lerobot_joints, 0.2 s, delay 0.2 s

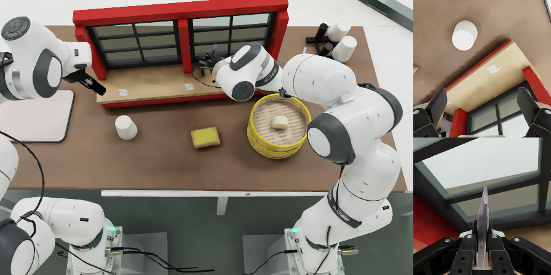R joints 14 16 15 -112 -122 168 147, 626 -25 154, 82 29 -50, 12 -93 -34, 11. L joints -9 -38 1 -139 -8 114 34, 407 349 276, 20 -15 -97, 59 81 0, 88. Camera -175 -22 1135, 42 1 -91, 0 -100 -1
{"right_j1.pos": 13.7, "right_j2.pos": 15.7, "right_j3.pos": 15.0, "right_j4.pos": -111.6, "right_j5.pos": -121.5, "right_j6.pos": 168.5, "right_j7.pos": 147.4, "right_grip.pos": 12, "left_j1.pos": -8.6, "left_j2.pos": -37.7, "left_j3.pos": 0.6, "left_j4.pos": -139.0, "left_j5.pos": -8.5, "left_j6.pos": 114.0, "left_j7.pos": 34.0, "left_grip.pos": 100}

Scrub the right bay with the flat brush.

{"right_j1.pos": 13.5, "right_j2.pos": 10.6, "right_j3.pos": 10.5, "right_j4.pos": -119.0, "right_j5.pos": -110.2, "right_j6.pos": 168.4, "right_j7.pos": 128.6, "right_grip.pos": 0, "left_j1.pos": -8.6, "left_j2.pos": -37.7, "left_j3.pos": 0.6, "left_j4.pos": -138.9, "left_j5.pos": -8.5, "left_j6.pos": 114.0, "left_j7.pos": 34.0, "left_grip.pos": 100}
